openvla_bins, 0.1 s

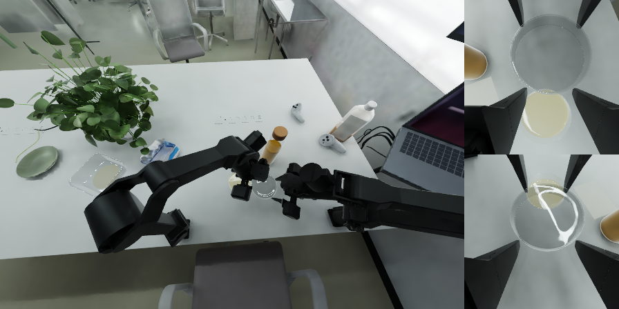R 174 136 529, -59 19 78, 31 -85 43, 73. L 76 108 544, 36 54 76, -29 84 -46, 61. Camera 603, 0 -47 -88

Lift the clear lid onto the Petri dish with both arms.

124 127 130 128 128 128 211 124 127 130 128 128 128 173
